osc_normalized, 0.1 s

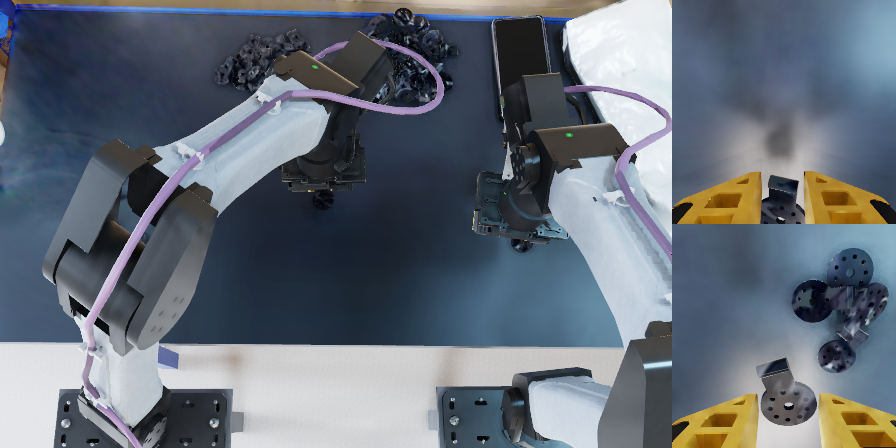R 231 -208 65, 6 0 -100, -15 -99 -1, 27. L 297 12 37, 1 -2 -100, 1 -100 2, 17. Camera 1 -4 854, 28 0 -96, -1 -100 0

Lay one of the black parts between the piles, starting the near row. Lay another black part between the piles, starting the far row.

[0.002, 0.010, 0.001, 0.001, 0.003, -0.010, 0.69, -0.001, 0.002, 0.002, 0.003, -0.003, 0.002, 0.94]
